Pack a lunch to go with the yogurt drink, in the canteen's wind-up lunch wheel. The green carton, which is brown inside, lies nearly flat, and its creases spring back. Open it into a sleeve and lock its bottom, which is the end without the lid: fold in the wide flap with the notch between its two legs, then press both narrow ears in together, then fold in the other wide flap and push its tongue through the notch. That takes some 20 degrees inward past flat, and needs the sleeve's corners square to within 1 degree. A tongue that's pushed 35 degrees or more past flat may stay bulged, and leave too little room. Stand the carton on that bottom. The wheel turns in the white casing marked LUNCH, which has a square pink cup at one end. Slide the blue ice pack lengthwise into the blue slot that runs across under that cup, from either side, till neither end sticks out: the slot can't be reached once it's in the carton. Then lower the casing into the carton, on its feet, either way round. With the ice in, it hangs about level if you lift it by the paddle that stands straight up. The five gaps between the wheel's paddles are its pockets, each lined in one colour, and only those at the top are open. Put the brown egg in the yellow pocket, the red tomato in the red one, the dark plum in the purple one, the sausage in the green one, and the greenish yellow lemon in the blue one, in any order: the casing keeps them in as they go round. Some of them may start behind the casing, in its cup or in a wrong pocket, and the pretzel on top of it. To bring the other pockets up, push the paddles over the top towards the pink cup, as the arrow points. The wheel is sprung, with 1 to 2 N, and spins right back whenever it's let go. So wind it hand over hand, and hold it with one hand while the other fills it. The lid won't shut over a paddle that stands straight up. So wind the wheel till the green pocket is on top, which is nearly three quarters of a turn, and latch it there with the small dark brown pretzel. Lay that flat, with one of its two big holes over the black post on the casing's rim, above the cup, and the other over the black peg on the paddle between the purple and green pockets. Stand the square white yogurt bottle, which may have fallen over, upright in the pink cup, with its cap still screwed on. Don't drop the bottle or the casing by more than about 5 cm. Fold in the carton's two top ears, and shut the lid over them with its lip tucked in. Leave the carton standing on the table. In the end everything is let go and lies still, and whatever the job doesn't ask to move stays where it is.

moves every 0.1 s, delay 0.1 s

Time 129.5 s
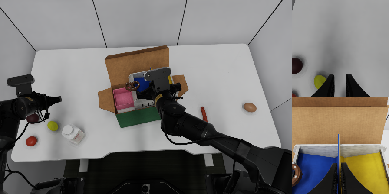C566 R510651331482554582598500522003 L411664318490585551598499519012

R489515504507497504497
R485510505507502504497
R482506506507507504497
R479501507506513504497
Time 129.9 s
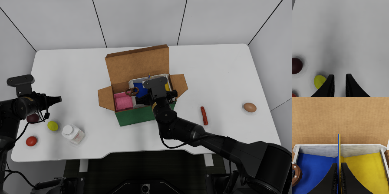C566 R508664331485554583598500518003 L411664318490585551598499519012

R481497510506518505497
R487490511507513504497
R493487510507507504497
R497486509507502503497
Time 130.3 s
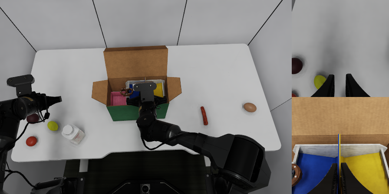C566 R504672333498555584600501502003 L411664318490585551598499519012

R497485509507500503497
R497486508507499502497
R497487506507498501497
R497490505506498500497
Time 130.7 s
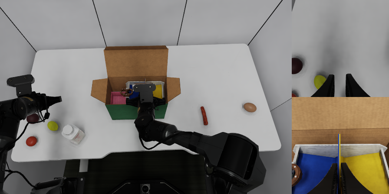C566 R503674333499555584600502500003 L411664318490585551598499519012

R498490504505498500497
R498493504504498500497
R498496503503498499497
R498498503503498499497
R499501503503498499497
R499502502502498499497
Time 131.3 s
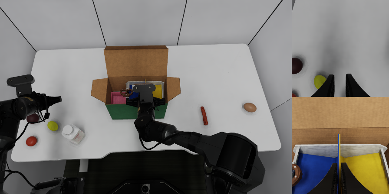C566 R503674334499554584600501501003 L411664318490585551598499519012

R499502502502498499521
R499502502502498499521
R499501501502498499514
R499502501
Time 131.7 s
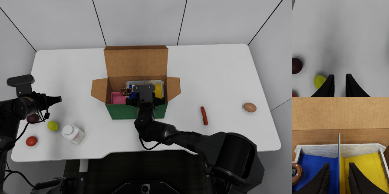C566 R503674334498553585600502501022 L411664318490585551598499519012

R500502500
R500502500
R500502500
R500502500
R500502500
R500502500
